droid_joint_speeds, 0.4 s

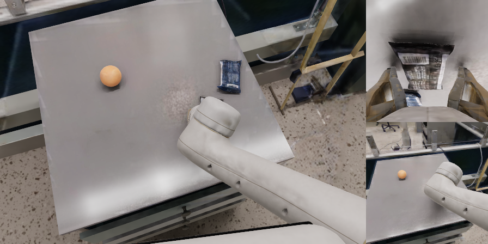R joints -13 2 53 104 -32 60 -112, 480 -99 10, 49 -13 -86, 26 97 0, 86. Camera 154 4 740, 40 -4 -91, -12 -99 -1

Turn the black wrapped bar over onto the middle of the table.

[-0.01, -0.01, 0.00, 0.01, 0.01, -0.02, 0.00, 0.86]
